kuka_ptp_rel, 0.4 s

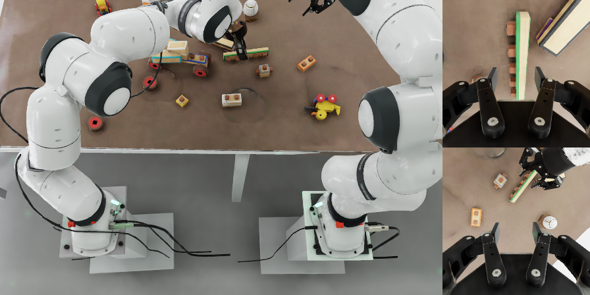R joints -15 -8 22 -114 25 111 -141, 534 -245 250, 4 34 -94, 64 72 29, 55. L joints -41 26 -5 -99 -10 137 -134, 516 -90 49, 5 -26 -96, 99 15 1, 55. Camera -275 -21 1153, 36 0 -93, 1 -100 0

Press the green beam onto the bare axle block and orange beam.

R: GRIP(56.0)
L: PTP_REL {A1 -0.07, A2 1.33, A3 -0.16, A4 0.22, A5 0.10, A6 1.13, A7 -0.06}
L: GRIP(54.9)
